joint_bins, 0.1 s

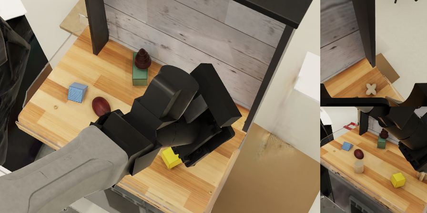R joints -12 88 50 -5 16 17, 375 -113 73, 64 -41 -65, -57 -82 -3, 49. Camera 82 -197 841, 36 21 -91, 50 -87 0

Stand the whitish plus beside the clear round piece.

128 127 128 128 127 128 171
